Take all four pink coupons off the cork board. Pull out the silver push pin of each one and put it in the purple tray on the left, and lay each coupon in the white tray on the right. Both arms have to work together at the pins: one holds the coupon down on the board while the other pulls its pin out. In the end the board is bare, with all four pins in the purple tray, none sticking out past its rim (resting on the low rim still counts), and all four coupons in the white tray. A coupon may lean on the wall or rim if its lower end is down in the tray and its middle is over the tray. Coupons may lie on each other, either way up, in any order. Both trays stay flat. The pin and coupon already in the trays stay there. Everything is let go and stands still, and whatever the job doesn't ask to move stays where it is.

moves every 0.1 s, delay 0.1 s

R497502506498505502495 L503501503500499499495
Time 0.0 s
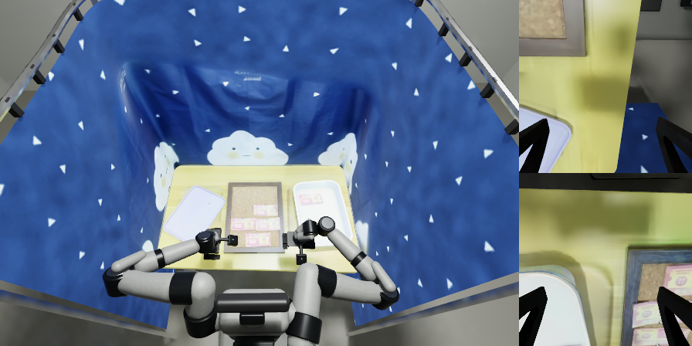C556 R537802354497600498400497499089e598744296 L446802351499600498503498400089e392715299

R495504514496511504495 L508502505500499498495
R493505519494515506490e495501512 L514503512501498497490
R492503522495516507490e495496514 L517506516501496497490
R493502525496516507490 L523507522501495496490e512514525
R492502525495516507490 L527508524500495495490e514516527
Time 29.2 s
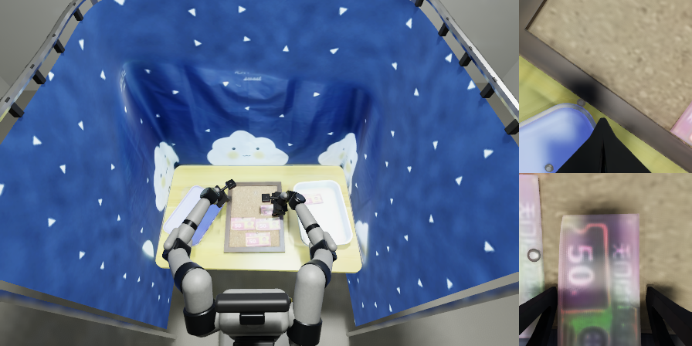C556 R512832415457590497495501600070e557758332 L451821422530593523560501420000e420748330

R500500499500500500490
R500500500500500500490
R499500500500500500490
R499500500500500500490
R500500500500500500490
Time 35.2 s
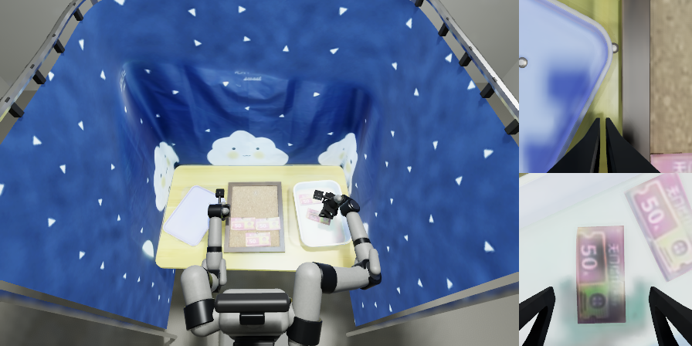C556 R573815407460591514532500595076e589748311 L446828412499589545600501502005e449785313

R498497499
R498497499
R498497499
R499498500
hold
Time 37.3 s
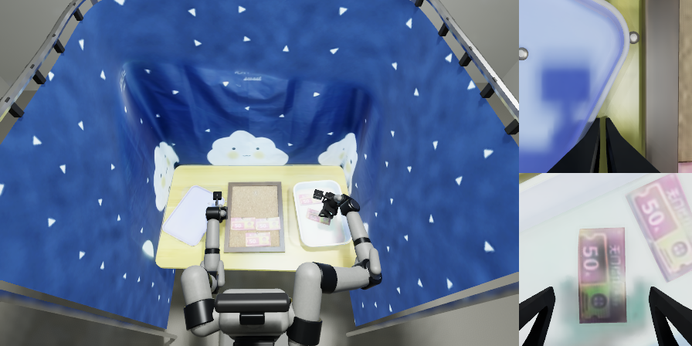C556 R573814406460591513532501595076e589747311 L442833411499590544600500502005e447786312

L497493502
L500489502
L503485501
L505488511501502500500
L508494519501503500500
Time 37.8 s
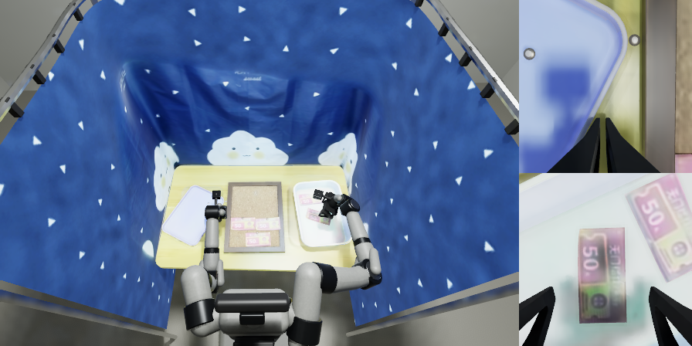C556 R573814406460591513532501595076e589747311 L442830411499590544600501502005e446785313

L510496526501505500500
L513496528501506500500
L508495521501504500500
L506495518501503500500
L506499518501503500500
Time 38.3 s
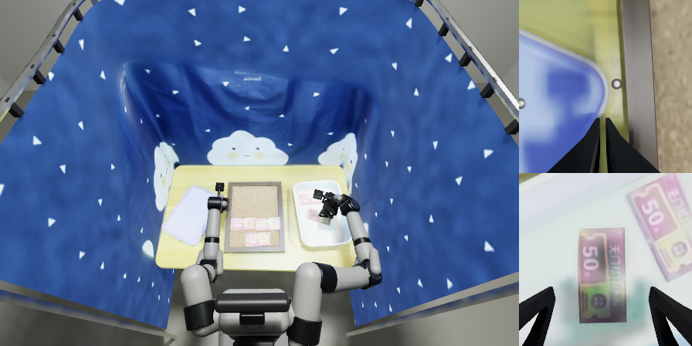C556 R573814406460591513532501595076e589747311 L445828422502589545600500496005e445778322

L506501516
L505497515501502500500
L504497511
L501498509501502501500
L501501508
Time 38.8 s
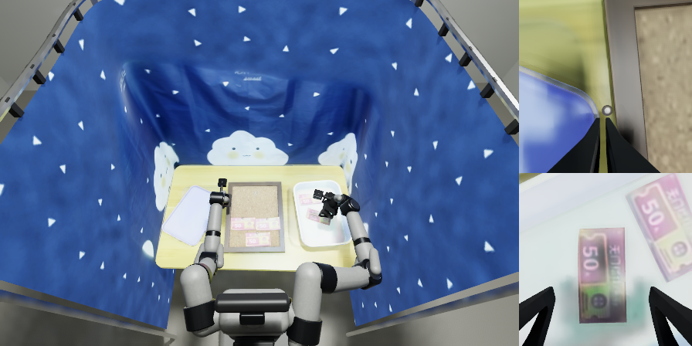C556 R573814406460591513532501595076e589747311 L447829427504589545600500492005e446772327

L500501507
L502500507
L501499507
L500499507501501500500e496491506
L500500507e496491506
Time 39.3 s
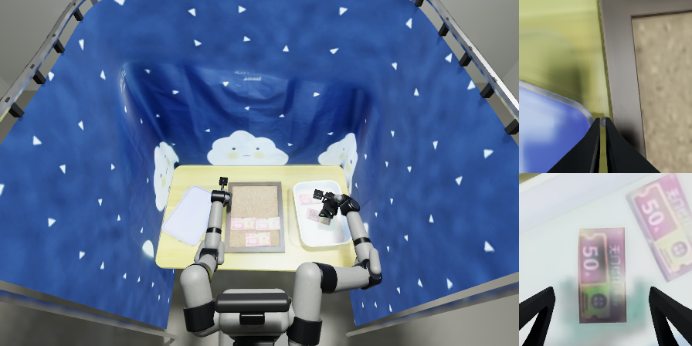C556 R573814406460591513532501595076e589747311 L448829430504589545600500491005e447769330

L498499505
L498499502
L499499502
hold
hold
hold
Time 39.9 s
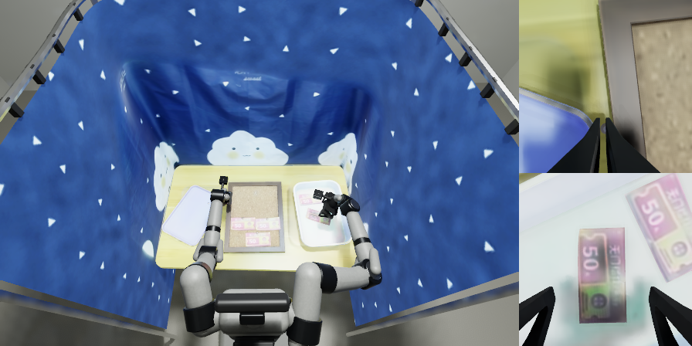C556 R573814406460591513532501595076e589747311 L448829431504589545600500490005e446767331

hold
hold
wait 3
L500502500
L500504501
L501505501
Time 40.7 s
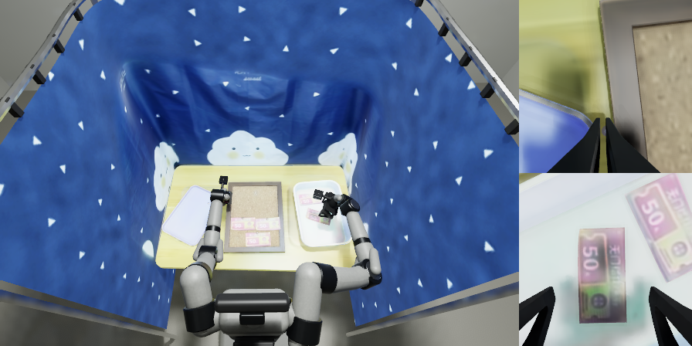C556 R573814406460591513532501595076e589747311 L448830432504589545600501490005e446767331

L501504501
L500500500
L500500500
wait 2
L500501501
L500503501
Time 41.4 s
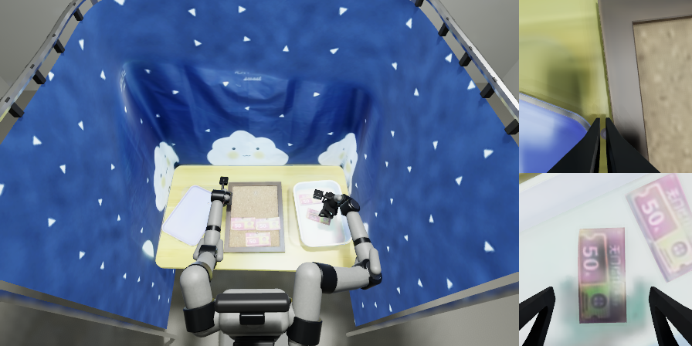C556 R573814406460591513532501595076e589747311 L448831432504589545599501490005e446766332

L498504500
L496502500
L495501500
L495501500
L496501500
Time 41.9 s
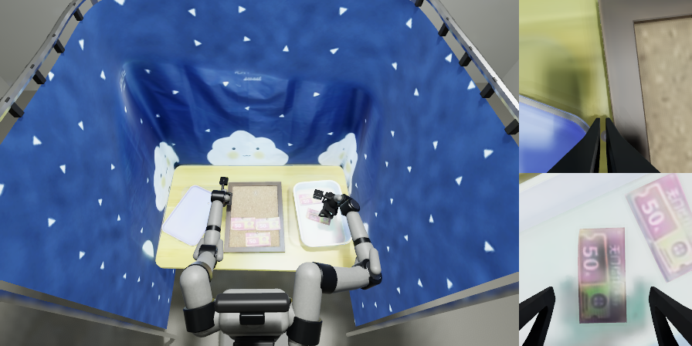C556 R573814406460591513532501595076e589747311 L448832432504589545599501490005e446766332

L497501500
L500501500
L502501500
L501502500
L502503500
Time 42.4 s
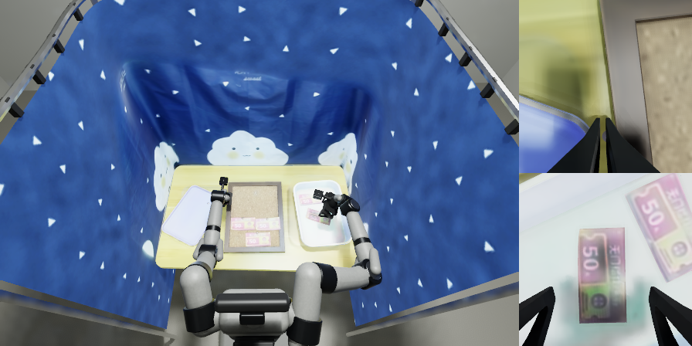C556 R573814406460591513532501595076e589747311 L448832432504589545599500490005e446766332

L500503500
L499503500
L499503500
L499502500
hold
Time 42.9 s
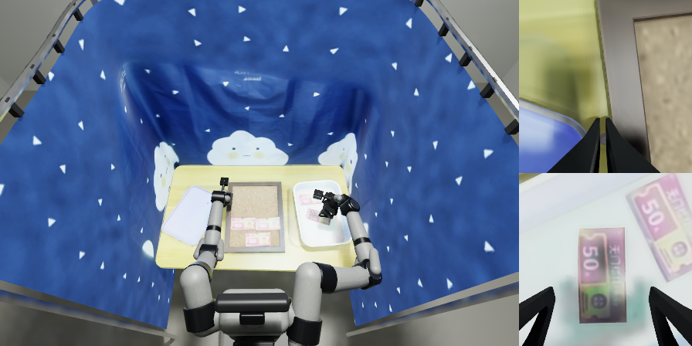C556 R573814406460591513532501595076e589747311 L448833432504589545599500490005e447766332

hold
hold
L500502497
L500502495
L500501493
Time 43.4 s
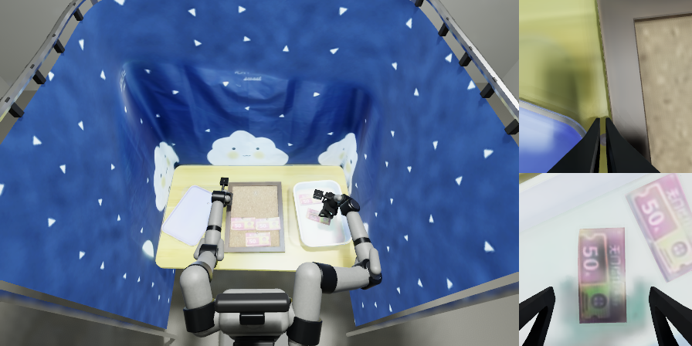C556 R573814406460591513532501595076e589747311 L448833432504589546599500490005e447766332

L499502490
L499502488
L499502487
L499503486
L499503485499501499500
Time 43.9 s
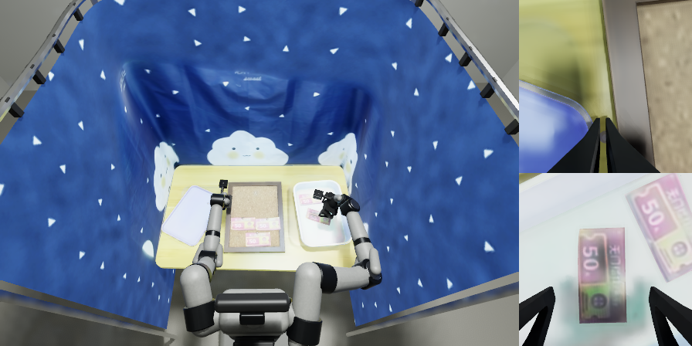C556 R573814406460591513532501595076e589747311 L447833428504589546600501490005e445772327

L498503483
L497503483499502500500
L499504483499503500500
L499503482499503500500
L499503482498503500500
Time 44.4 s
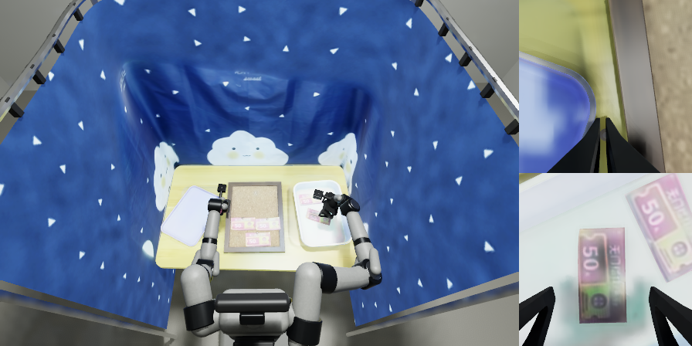C556 R573814406460591513532501595076e589747311 L446833422504588546599502488005e441778320

L500504482498503499500
L500503482
L499503481499502499500
L500503482499503500500
L500503482499503500500
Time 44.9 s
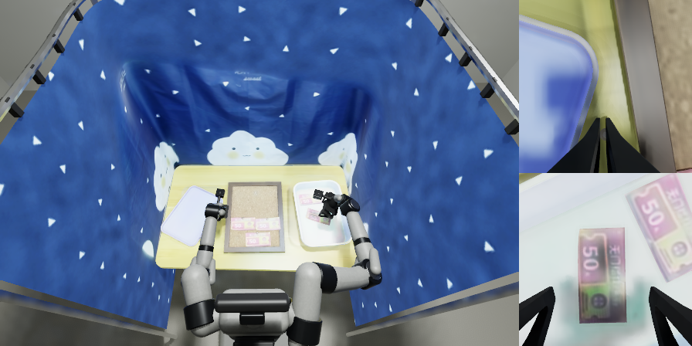C556 R573814406460591513532501595076e589747311 L444833414505589546599502485005e437783314

L501503484499503499500
L501503485499503499500
L502503487
L503503489
L504500492e493498498
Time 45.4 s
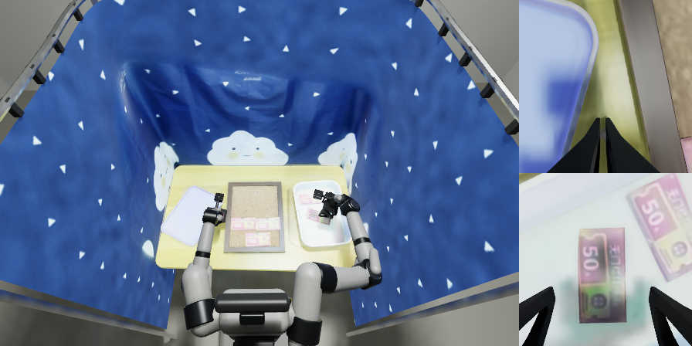C556 R573814406460591513532501595076e589747311 L443833409506588547598502483005e434785308

L504496495e492496501
L501492497496501501500
L502491497493501501500
L503490500491501502518
L504493499489501502518
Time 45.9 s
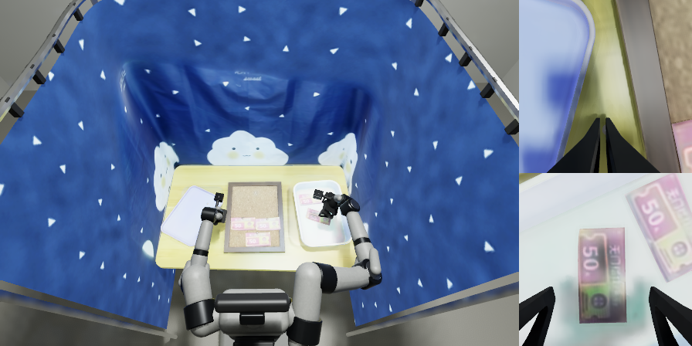C556 R573814406460591513532501595076e589747311 L443831407506592540598501482008e432782311

L505496498488501501510
L504496499488501501500
L504499499489501501500
L504499499491501502500
L502500499493501502500
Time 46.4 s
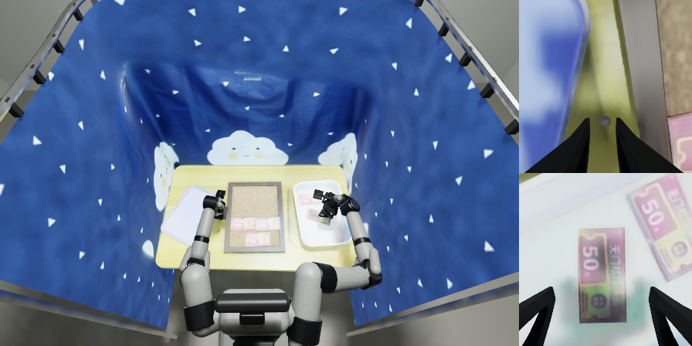C556 R573814406460591513532501595076e589747311 L443830406504598520598500482021e432774322

L502500499495501501500
L503500498497501500500
L504499498
L503500498
L501500498
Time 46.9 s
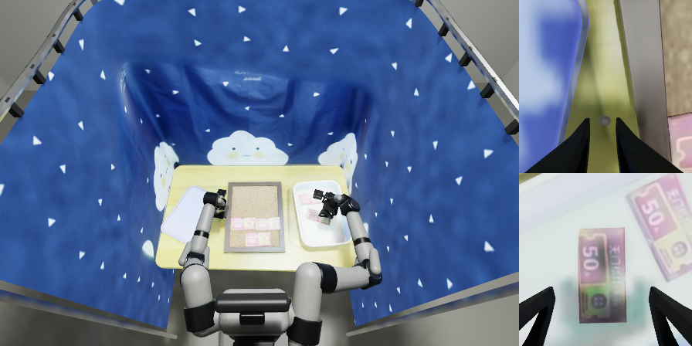C556 R573814406460591513532501595076e589747311 L443831406502599515598500482021e432769326

L502500498
hold
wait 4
L500503499
L499505498
L499506498
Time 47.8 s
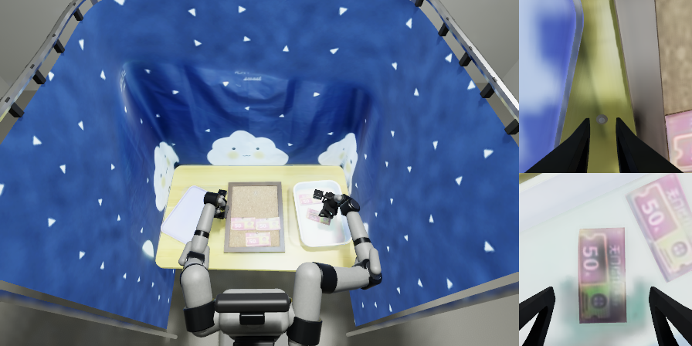C556 R573814406460591513532501595076e589747311 L444831405503599514598500481021e432769326

L498505499
L499506499
L500507499
L499506499
L499505500
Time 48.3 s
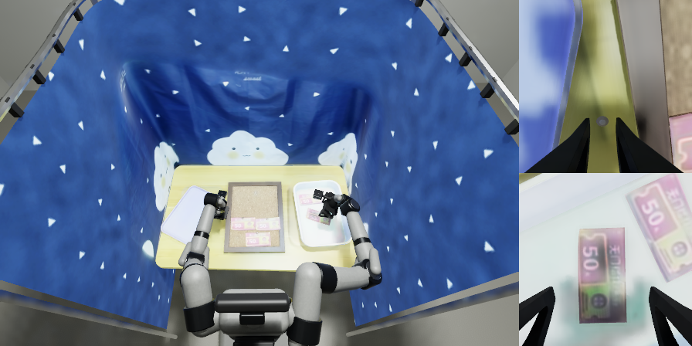C556 R573814406460591513532501595076e589747311 L444832405502599514598501481021e432769325

L499505501
L500504500
L500502500
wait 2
L500502501
L500502501
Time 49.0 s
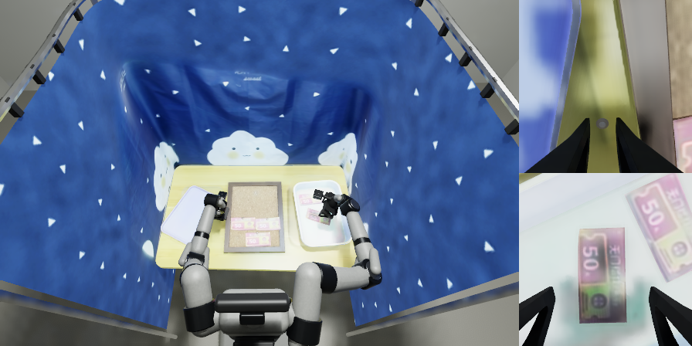C556 R573814406460591513532501595076e589747311 L444834404502599514598500481021e432770325

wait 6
L500501500
L500502500
hold
hold
hold
hold
L500501500500500500495
L500501500500500500495
L500501500500500500490
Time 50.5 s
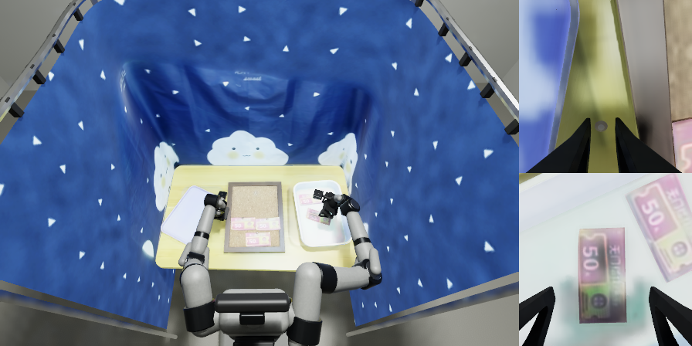C556 R573814406460591513532501595076e589747311 L444834405503599514598500481019e432770325

L499501500500500501492
L499501499499499501494
L500501499499499500495
L499502499500500500495
L499502498500500500495
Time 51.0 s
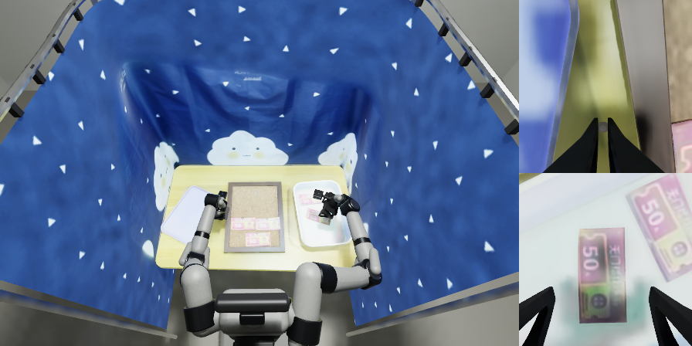C556 R573814406460591513532501595076e589747311 L444834405503599514598500481008e432769325

L499501499500500500505
hold
hold
hold
hold
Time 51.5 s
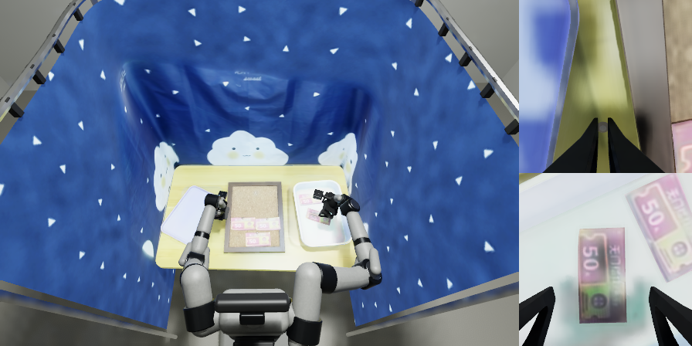C556 R573814406460591513532501595076e589747311 L444834405503599515598500481008e432769325

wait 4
L498492499500501500500
L497483499500502500500
L488479501501508500500
L484478504502513498500
L468482507503515499500
L460487509504517500500
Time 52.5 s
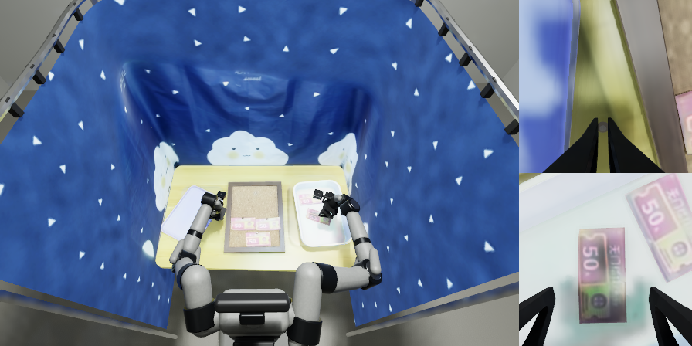C556 R573814406460591513532501595076e589747311 L440830404506599514594499467008e423763324

L462492507504518500500
L462495506504518500500
L470502504503513500500e486476496
L476507503502507501500e494487499
L488507503501503500500
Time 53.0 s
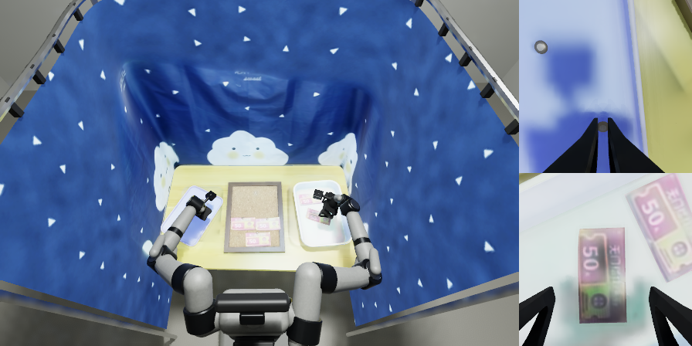C556 R573814406460591513532501595076e589747311 L424830405512598516581500442008e409746323

L498505503
L503502502500501500516
L505499502500501499516
L505498502500501499510
L503498502
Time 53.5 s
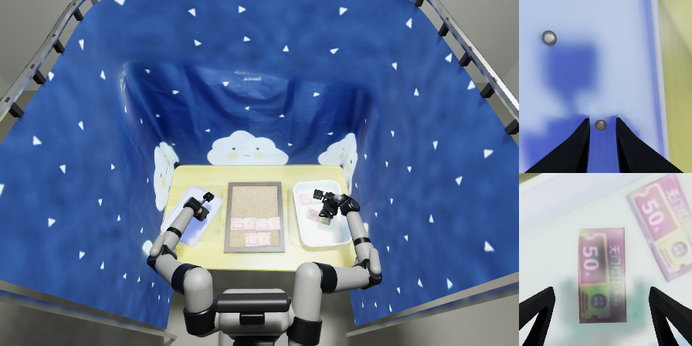C556 R573814406460591513532501595076e589747311 L421832405512598516580500440022e409746323

L503498502
L504498502
R496500499 L502493501
R492501498 L501489501
R484502496 L509482500
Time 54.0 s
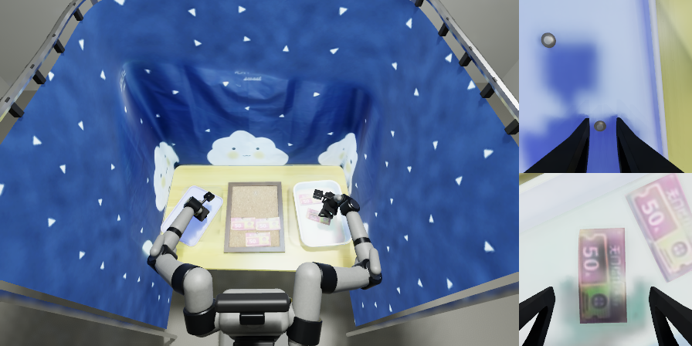C556 R572813406460591513532501595076e589747311 L422832406512598516580500440022e409745323

R480504494 L519477499
R478507491499500501495 L527477500
R479507491499500501495 L530478500
R480505493500500500490 L532480498
R486504495500500500490 L523485500
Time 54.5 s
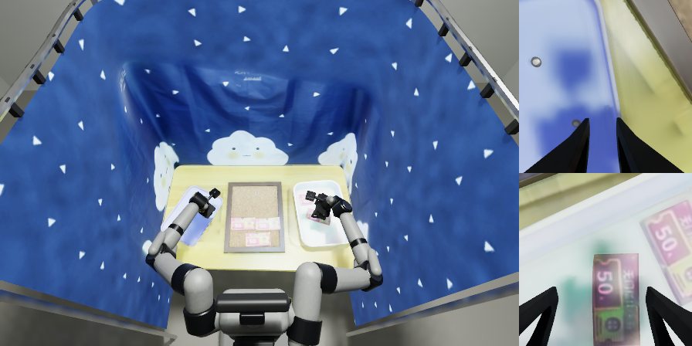C556 R562813404459590514532500595069e590748309 L432822405512598516580500440022e409743324

R480504493500499504490 L522485501
R471504490501497507490 L525481500
R463505488502496508490 L526487500501502500500
R465507489502496507490 L528495502501505499500
R470508490501497506490 L528502499500507500500
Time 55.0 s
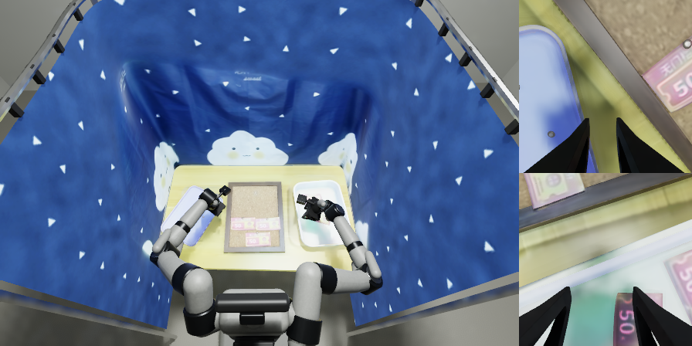C556 R549814400451586514529501596047e590750307 L445816405513598516578500438022e413744326

R473508492501497506490 L534504498500510500500
R473508492501497506490 L536503499500510500500
R475509492501497505490 L535502500501510500500
R475510493501497505490 L536502500501510499500
R475510493502497505490 L538503499500510499500e518493511
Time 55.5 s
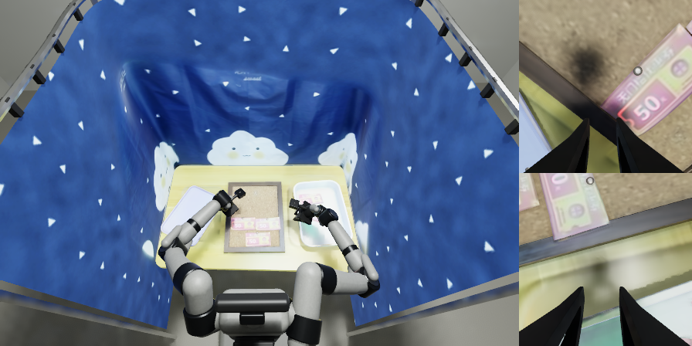C556 R538818397444582513525502597026e589755306 L462818404515598514567500426022e419744330

R482507495501498503490 L525501500500507500500e514493509
R483508495501498503490 L525499502501507500500
R481508495502498504493 L531501501501508500500
R477511493501498505495 L539504498500510499500
R483509493500498503495 L529501498500508499500
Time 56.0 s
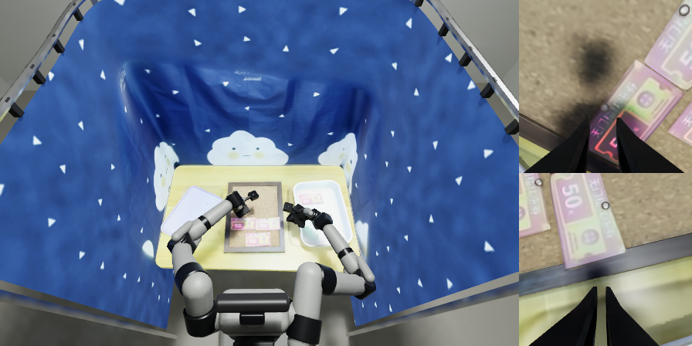C556 R528821395438577513522502598005e586759305 L477820404517598512555501417022e427742334

R484507496501498503500 L525502500500507500500
R483507497502498503500 L528504501500508500500
R480509495502498504500 L538506498500511499500
R486509494501498502500 L529503498500508499500
R491508496501499501500 L522503500500504500500
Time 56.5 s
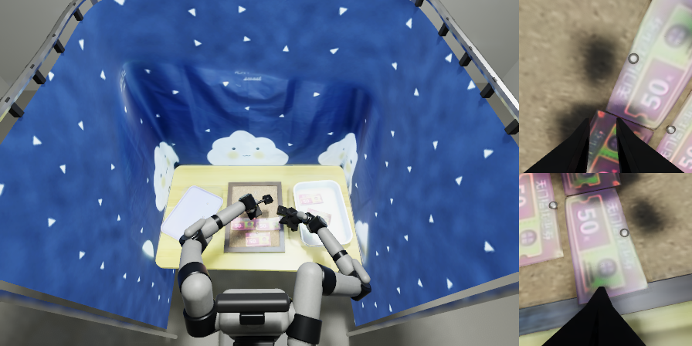C556 R519824392433573511518502598000e584763305 L492823403519598508541499409022e437742338

R492506498 L518507501
R492506497501499501500 L520509498500502500500
R493507496 L521507497
R495506498501499501500 L515506498
R496505498 L510505499500501500500
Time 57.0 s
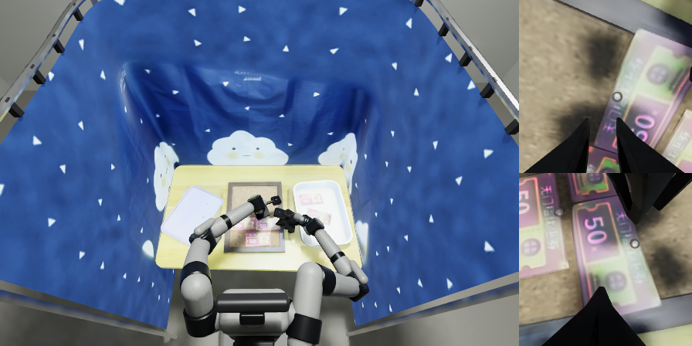C556 R516826391431572511517501599000e583765305 L501825403519598508538500408022e445744339

R496504498 L508504500
R497504498500500501500 L506504500
R497504499 L506504499
R498504499 L506503499
R498503499 L505502500
